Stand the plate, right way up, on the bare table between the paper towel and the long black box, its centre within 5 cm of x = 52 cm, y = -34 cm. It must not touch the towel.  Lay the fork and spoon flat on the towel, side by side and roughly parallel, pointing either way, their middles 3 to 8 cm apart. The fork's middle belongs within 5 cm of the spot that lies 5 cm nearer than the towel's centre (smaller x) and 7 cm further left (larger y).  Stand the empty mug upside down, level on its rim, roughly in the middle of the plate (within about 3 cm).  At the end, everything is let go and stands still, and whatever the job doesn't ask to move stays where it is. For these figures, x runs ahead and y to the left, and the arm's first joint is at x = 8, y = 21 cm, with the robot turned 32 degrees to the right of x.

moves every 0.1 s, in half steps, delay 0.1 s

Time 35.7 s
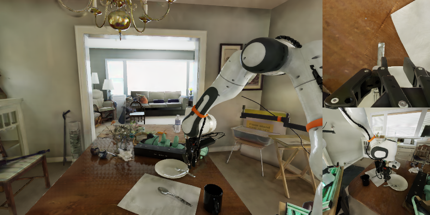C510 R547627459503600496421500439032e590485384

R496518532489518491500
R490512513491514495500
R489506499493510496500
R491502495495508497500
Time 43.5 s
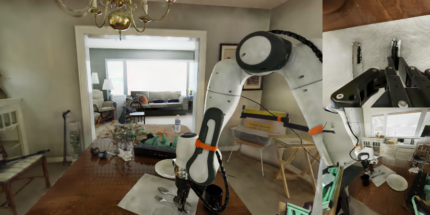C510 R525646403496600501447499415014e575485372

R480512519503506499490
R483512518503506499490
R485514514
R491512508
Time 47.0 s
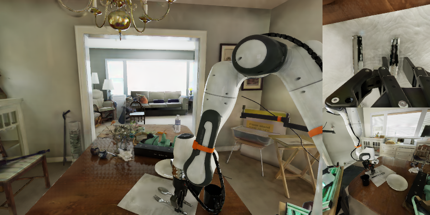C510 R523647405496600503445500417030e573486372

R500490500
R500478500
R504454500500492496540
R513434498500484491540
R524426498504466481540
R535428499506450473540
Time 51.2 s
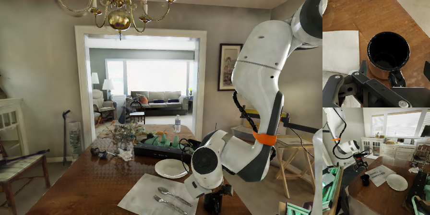C510 R560620402531573561589500455087e592468348

R501558510
R503578515
R501592519
R500586528499506502500
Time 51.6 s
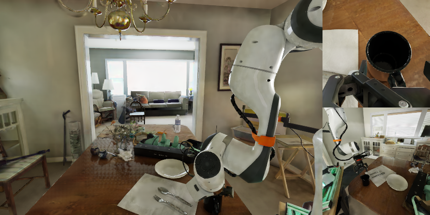C510 R561625404530572562590500457087e588470351

R503574536497508501500
R507560541498508503500
R509548544498506503500
R509538542498506503500
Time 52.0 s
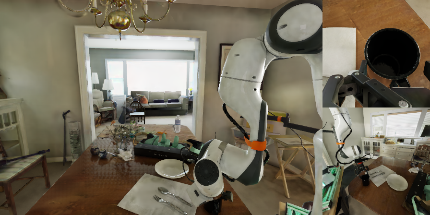C510 R563631408531572562590499457087e582474355

R510534535498506503500
R506530526498506503500
R503530520498506503500
R500528512497506505500
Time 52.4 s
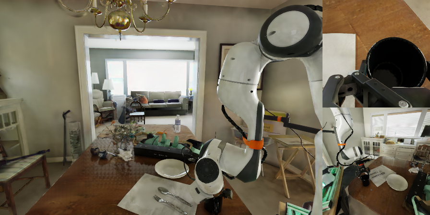C510 R565632413531572562590498457087e581475358

R498528508497506505500
R497526505497506505500
R497526505498506503500
R497524505498506503500
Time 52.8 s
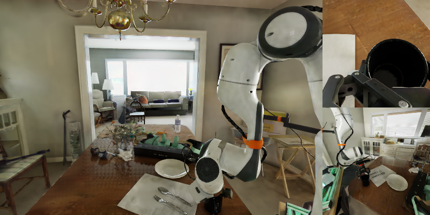C510 R565633413531572562590498457087e581475358

R497524505500506504500
R497522505498506503500
R496518502
R496510500
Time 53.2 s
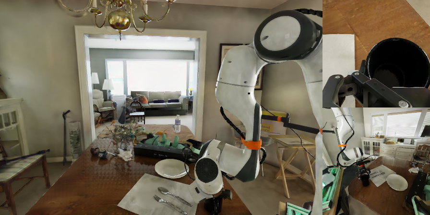C510 R565635414531573561589499455087e579477360

R496504500
R497498498
R499496497
R501494498
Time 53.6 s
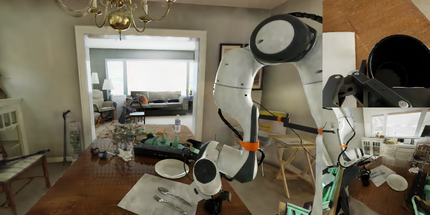C510 R564637414531573560589500454087e578478361

R503494499
R503494499
R503494499
R503494499
R503494499
R503494499
R503494499
R503494499
R503494499
R503496499
R503496499
hold
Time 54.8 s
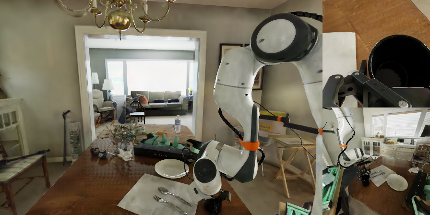C510 R564636414531574560589500454087e578477361

hold
R503500499501500498460
R502500501501500498460
R502500501501500498460
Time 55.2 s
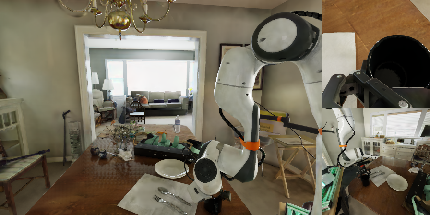C510 R564636414531574560589500454084e579477361

R502500501501500498460
R502500501501500498460
R502500501501500498460
R502492501
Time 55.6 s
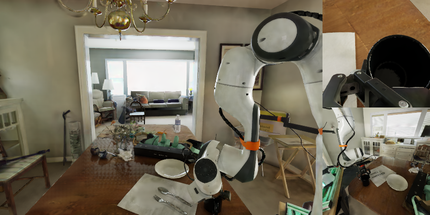C510 R564636414531574560589500454083e579477360

R502486501
R502468501500500500490
R499450502499500502490
R498444503489504512490
R498444503477508519490
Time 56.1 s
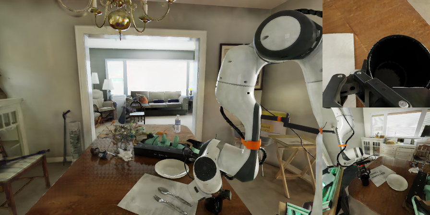C510 R565633413532574559588500452083e582475359

R499454502467514530490
R500464500459518536490
R500470500456520542490
R497474498455520543490
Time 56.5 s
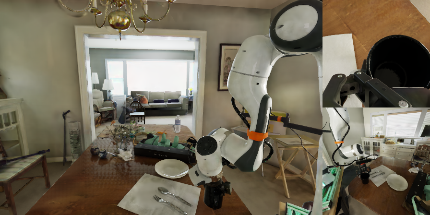C510 R565629413526588540582502443083e592471358

R494480499456518544490
R491482500458516545490
R490488501460514546490
R490492501462514547490
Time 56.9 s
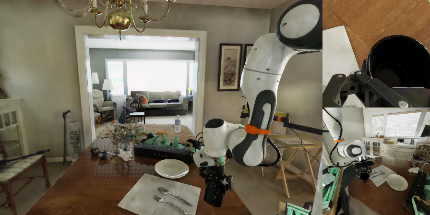C510 R566628412513597518575502434083e599469358

R490496501460514551490
R491502504457514556490
R493508505451516562490
R495516504447516569490e516518557
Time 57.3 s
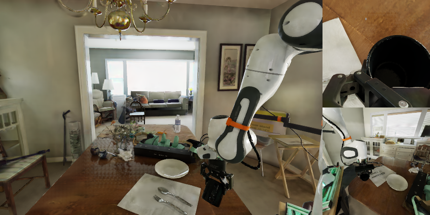C510 R566628412500600502570501429083e600469359

R490522501441516575490e522528584
R474528506437516582490e527540610
R457532515439518587490e534554634
R450534527444518586490e542568653
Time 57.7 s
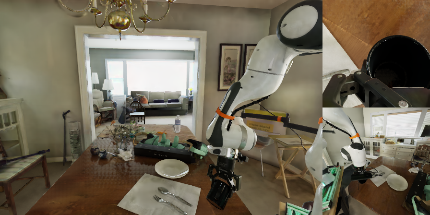C510 R569630406476594477564498423083e603471365

R458538541454516573490
R472546541462512554490
R476550530471508539490
R477552524478504527490
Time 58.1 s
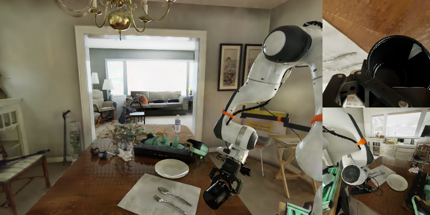C510 R566634409446575462558500419083e609478381

R482550520486502517490e537564581
R486544517491502511490e538554563
R488534516496500507490
R497528517
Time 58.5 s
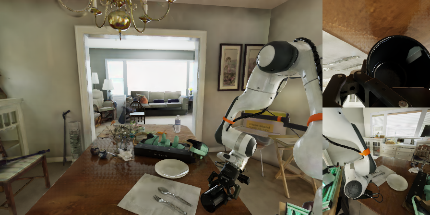C510 R564639409441569458557499418083e612485390

R500522516
R501518514e523520520
R502516513e522516517
R504514514
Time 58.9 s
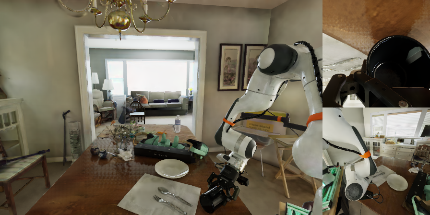C510 R564641410440568458558501418083e615487393

R505512512
R502510508
R498506503
R496502500
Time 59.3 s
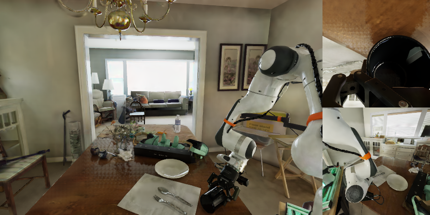C510 R564643411440568458558501418083e617489394

hold
hold
hold
R503498499
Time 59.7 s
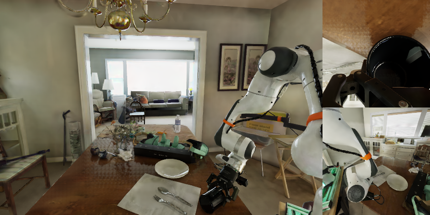C510 R564643411440568458557500418083e617489394

R503498499
R503498499
R503498499
R503498499
R503498499
R503498499
R503498499
R503498499
R503498499
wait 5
R499498497
R500498496
R500498496499500502514
R500498496499500502505
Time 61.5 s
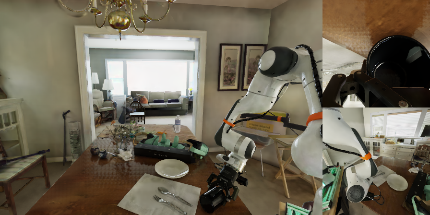C510 R564643412440569458557500418083e617489394

R499498497499500502505
Re513502501
Re515502502
hold
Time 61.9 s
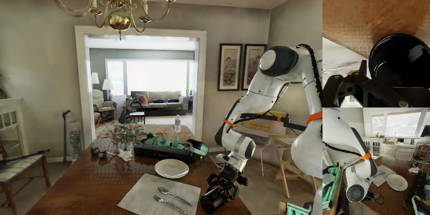C510 R564642411440568458558500418088e617488394

hold
hold
R498504499
R497506498
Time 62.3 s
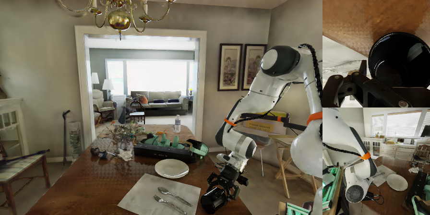C510 R564642411440568458557500418088e618488394

R498506499
R497506501
R499506502
R501506503
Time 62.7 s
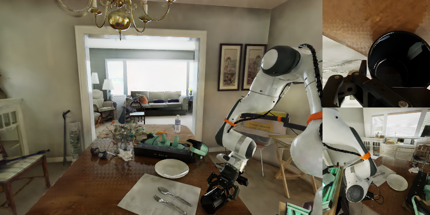C510 R564642411440568458557500418088e619489394

R500506504
R500504504
R499504506
R499504506
R499502506
R500502504
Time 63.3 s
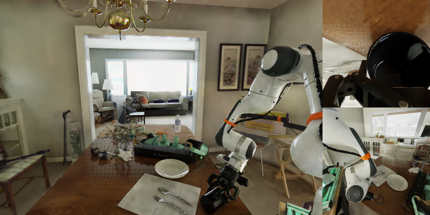C510 R564642411440568458557500418088e619489394

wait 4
R502494501
R503486502
R508468507
R513448510e521466463
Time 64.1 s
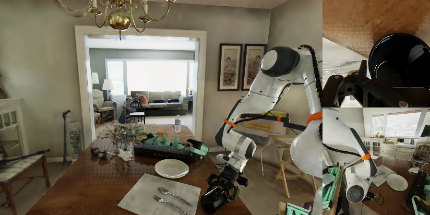C510 R564642411440568458557500418088e620488394

R519426506504500493500e512440433
R523408499508502486500
R526408483519502471500
R524414465527500456500
